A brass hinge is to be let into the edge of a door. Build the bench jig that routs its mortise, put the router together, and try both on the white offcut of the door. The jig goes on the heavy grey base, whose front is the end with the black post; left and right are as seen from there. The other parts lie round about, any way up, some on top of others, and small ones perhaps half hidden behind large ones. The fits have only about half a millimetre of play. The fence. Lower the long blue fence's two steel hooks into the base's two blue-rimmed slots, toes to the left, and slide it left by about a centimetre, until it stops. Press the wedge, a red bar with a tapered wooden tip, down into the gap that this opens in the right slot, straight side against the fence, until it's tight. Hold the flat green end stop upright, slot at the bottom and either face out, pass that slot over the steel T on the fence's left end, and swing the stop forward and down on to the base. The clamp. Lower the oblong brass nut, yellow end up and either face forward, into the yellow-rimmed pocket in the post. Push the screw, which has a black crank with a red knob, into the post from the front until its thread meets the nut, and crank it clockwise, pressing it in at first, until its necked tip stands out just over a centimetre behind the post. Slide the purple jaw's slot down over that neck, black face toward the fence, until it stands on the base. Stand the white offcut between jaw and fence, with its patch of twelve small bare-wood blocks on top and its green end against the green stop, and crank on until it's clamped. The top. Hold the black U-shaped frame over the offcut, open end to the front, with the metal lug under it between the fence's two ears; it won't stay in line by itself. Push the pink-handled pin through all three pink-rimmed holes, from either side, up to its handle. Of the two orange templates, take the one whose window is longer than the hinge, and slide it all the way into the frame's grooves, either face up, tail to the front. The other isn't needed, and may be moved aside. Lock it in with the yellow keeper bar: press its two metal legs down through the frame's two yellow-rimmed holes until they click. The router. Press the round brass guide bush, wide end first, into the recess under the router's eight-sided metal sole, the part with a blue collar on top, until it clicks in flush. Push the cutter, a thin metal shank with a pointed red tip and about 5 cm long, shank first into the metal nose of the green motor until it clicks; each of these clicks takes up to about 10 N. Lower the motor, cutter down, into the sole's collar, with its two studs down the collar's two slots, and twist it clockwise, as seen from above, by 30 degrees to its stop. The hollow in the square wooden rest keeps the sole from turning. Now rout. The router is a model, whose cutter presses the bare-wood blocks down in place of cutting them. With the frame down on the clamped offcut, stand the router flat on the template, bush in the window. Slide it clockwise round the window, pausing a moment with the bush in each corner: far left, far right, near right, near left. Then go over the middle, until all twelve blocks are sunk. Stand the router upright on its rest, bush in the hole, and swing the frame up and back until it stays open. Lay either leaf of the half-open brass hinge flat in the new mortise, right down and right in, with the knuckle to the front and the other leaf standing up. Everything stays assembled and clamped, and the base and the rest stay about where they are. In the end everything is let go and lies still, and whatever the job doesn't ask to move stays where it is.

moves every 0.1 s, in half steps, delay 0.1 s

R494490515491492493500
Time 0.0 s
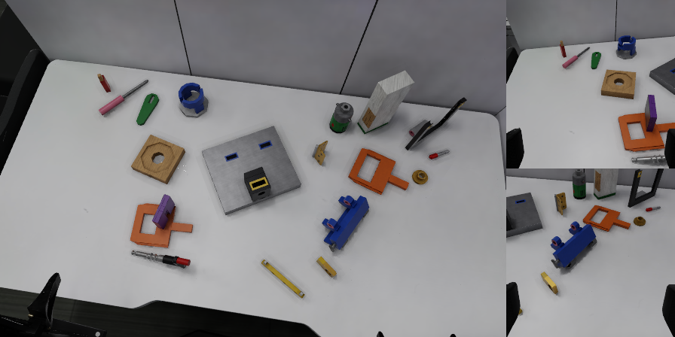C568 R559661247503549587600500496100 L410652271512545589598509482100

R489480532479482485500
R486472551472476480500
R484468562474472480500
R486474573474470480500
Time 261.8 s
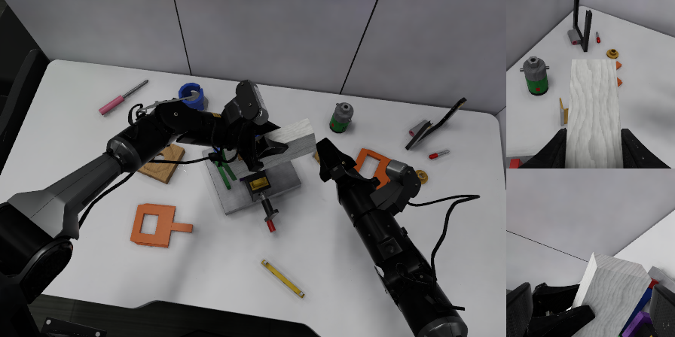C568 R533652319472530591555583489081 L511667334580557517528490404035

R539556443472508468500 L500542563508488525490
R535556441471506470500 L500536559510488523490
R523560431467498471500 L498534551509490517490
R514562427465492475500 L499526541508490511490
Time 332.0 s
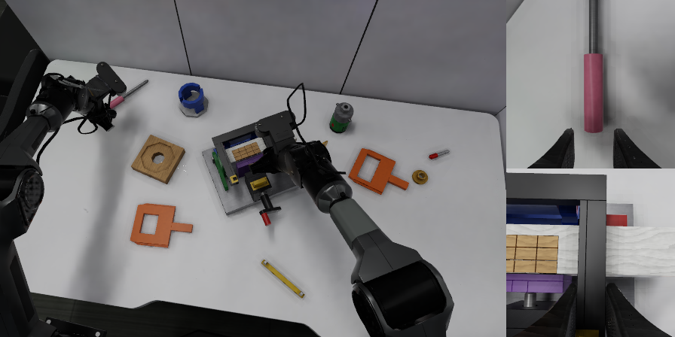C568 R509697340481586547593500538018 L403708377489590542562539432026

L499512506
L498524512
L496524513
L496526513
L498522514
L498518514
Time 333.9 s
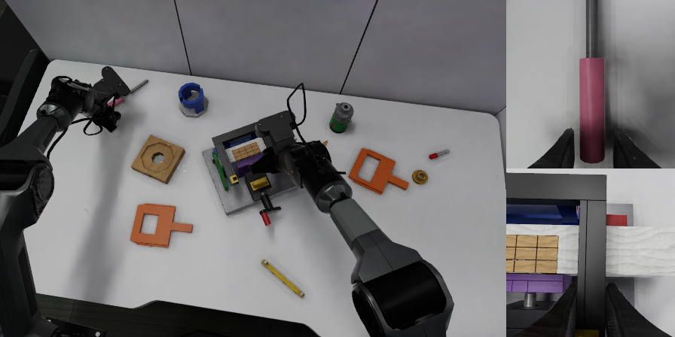C568 R509697340481586547593500538018 L401717380488591541562539432026

L501500504
hold
L500500502500500500474
L500500500500500500474
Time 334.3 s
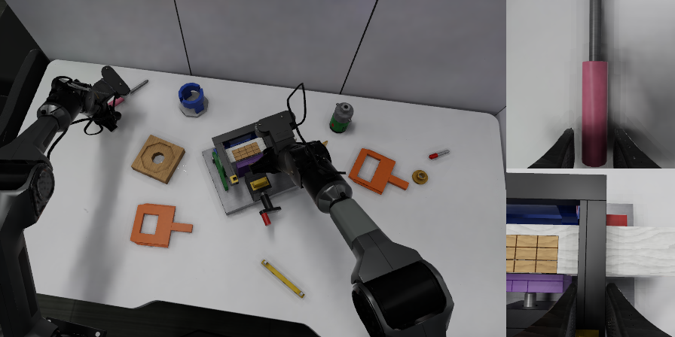C568 R509697340481586547593500538018 L401717380489590542563539433022

L500500500500500500484
L500500500500500500485
L500500500500500500484
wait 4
L504478497
L505456495500502502490
L525436465501512506490
L543420440502522512490
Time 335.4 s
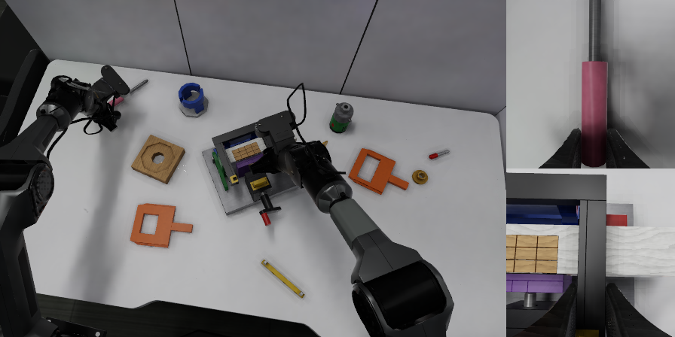C568 R509697340481586547593500538018 L401715380488590542562539432017

L552430426504528513490
L557444428506528511490
L553456430506526509490
L536468451505518505490
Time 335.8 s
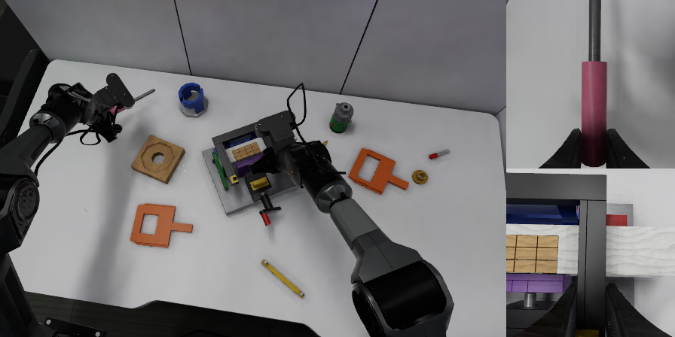C568 R509697340481586547593500538018 L408705368488589543551543425017

L543476456504516501490
L555482454506516497490
L568484444505516495490
L556486460506512497490
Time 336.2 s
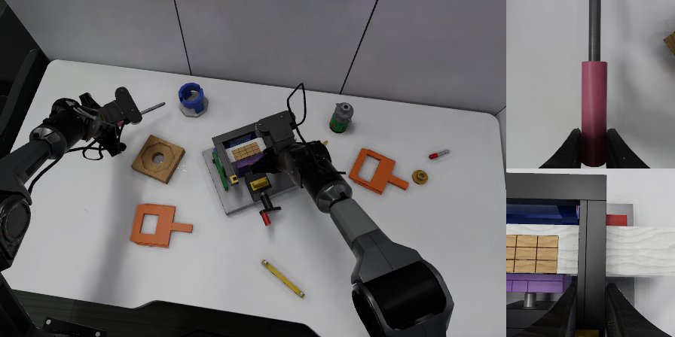C568 R509697340481586547593500538018 L415703359491589545543544421017

L556488460503510495490
L559490456503510491490
L566492444502510489490
L554492458503510491490
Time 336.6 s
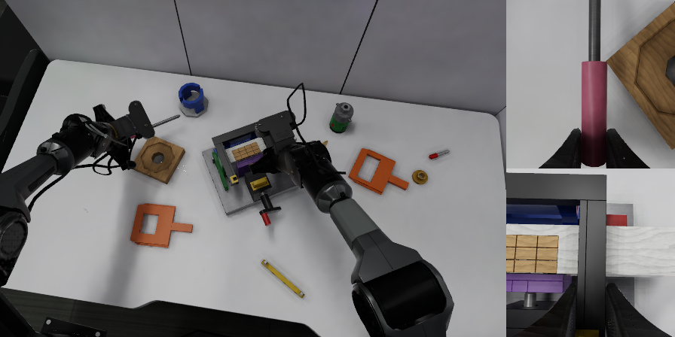C568 R509697340481586547593500538018 L424703352496589546539544419017

L553492455502508489490
L556494446502508489490
L558494437502508489490
L547494454501506492490
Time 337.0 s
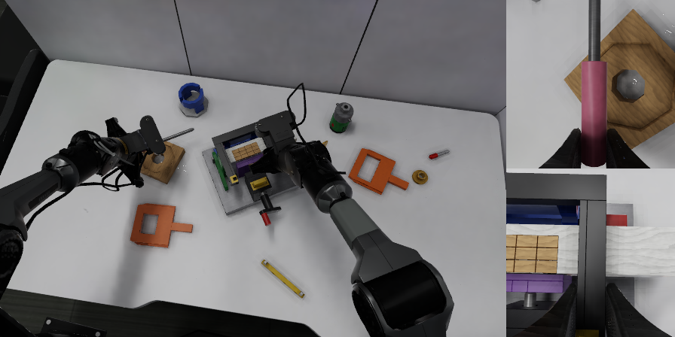C568 R509697340481586547593500538018 L432703344502589546537542417017

L538494463501506492490
L535494468503506493490
L533494466503506493490
L533494470501506494490
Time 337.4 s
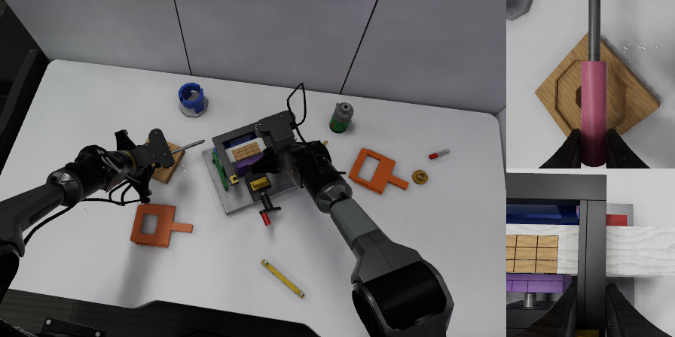C568 R509697340481586547593500538018 L438703337507589545536540416017

L523492480501504496490
L523492490
L522492496
L524492500
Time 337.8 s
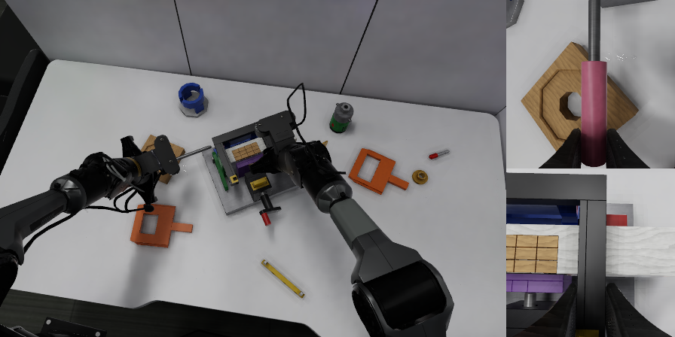C568 R509697340481586547593500538018 L441703334509589545535539415017

L523492504
L523494504
L523498502
L516502499
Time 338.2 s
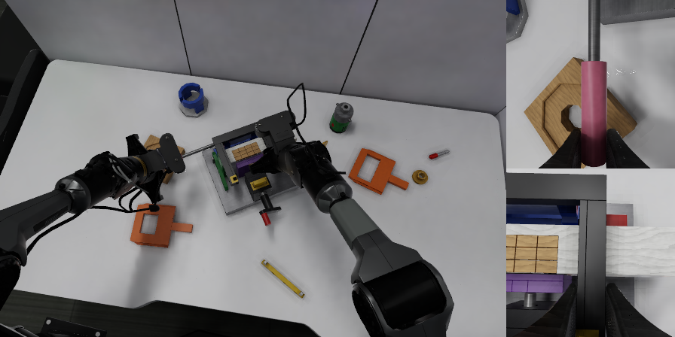C568 R509697340481586547593500538018 L444702335510588547536540416017

L508502497
L503502495
L501502496
L501502496
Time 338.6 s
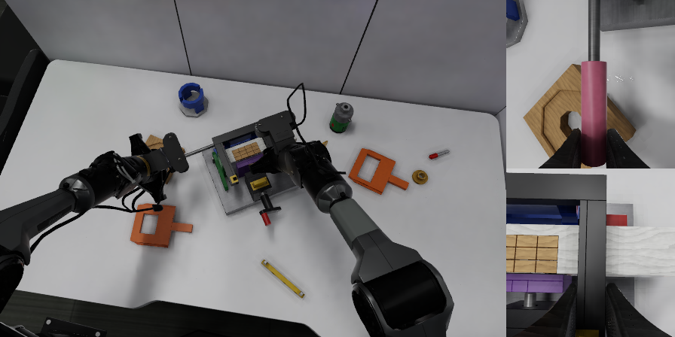C568 R509697340481586547593500538018 L446702336510588547536541416017

L501502496
L502502498
hold
hold
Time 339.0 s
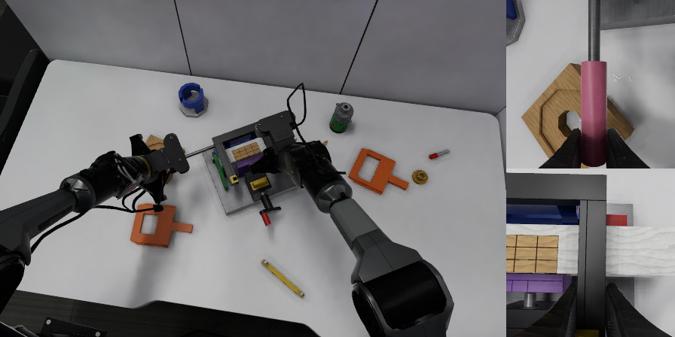C568 R509697340481586547593500538018 L446702335510588546536540416017

hold
hold
L504500501500504498490
L509498503
L509498503
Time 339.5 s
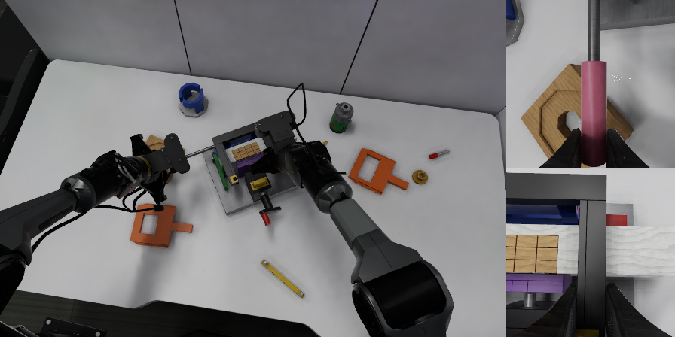C568 R509697340481586547593500538018 L446702335510588546534540415017

L505498503
L502500500
hold
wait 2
L502502498
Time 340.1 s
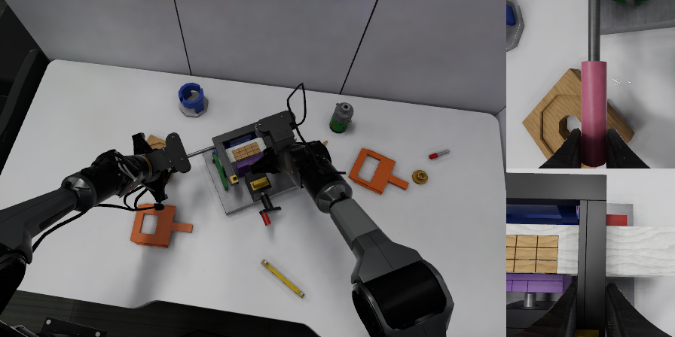C568 R509697340481586547593500538018 L447702336511588546534540415017

L504502497
L504502499
L506500501
L504500501
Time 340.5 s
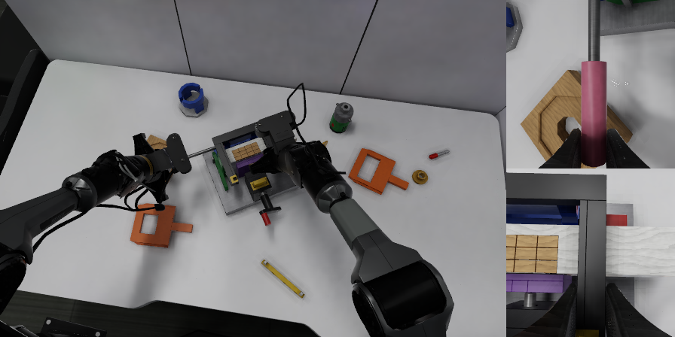C568 R509697340481586547593500538018 L447702336511588546533540415017

L505500503
L509500505
L513498506
L511498504
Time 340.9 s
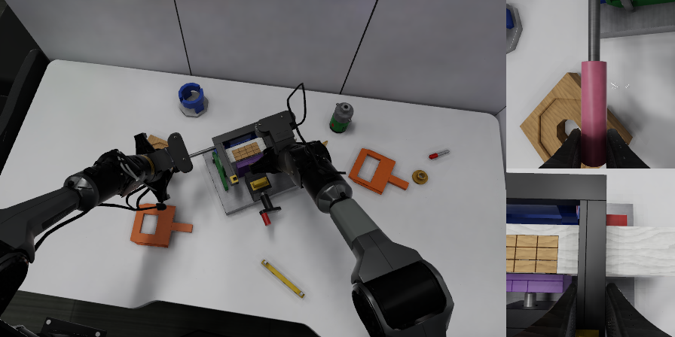C568 R509697340481586547593500538018 L448702336511588546534540415017

L507498503
hold
hold
hold
